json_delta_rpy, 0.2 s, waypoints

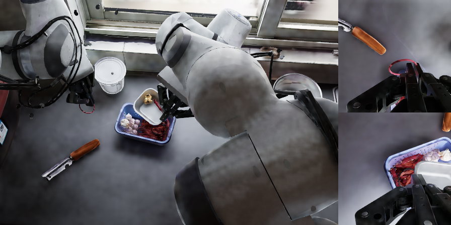R 468 16 101, -30 44 -85, 54 81 23, 2. L 485 221 130, -11 -12 -99, 98 -17 -9, 6. Camera 3 -32 966, 48 4 -87, 8 -100 0

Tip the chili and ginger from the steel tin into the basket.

{"right": {"position": {"x": -3.3, "y": 4.8, "z": 1.7}, "rotation": {"roll": -8.6, "pitch": -10.2, "yaw": 0.5}, "grip": 0.00}, "left": {"position": {"x": 0.8, "y": 0.0, "z": -0.6}, "rotation": {"roll": 0.4, "pitch": -0.3, "yaw": 0.1}, "grip": 0.00}}
